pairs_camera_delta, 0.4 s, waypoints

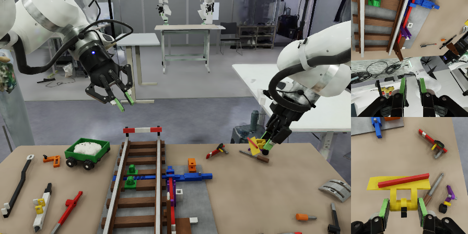R 301 87 857, -45 81 38, 13 -37 92, 46. L -130 -34 676, 57 82 -1, 80 -54 26, 21. Camera 557, -1 -90 -43

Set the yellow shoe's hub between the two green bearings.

R: position x=-65 y=-5 z=-40 rotation rx=-1.1 ry=-5.5 rz=-0.5 grip=-40 | L: position x=+45 y=+31 z=+1 rotation rx=-4.9 ry=-0.3 rz=-0.2 grip=+1
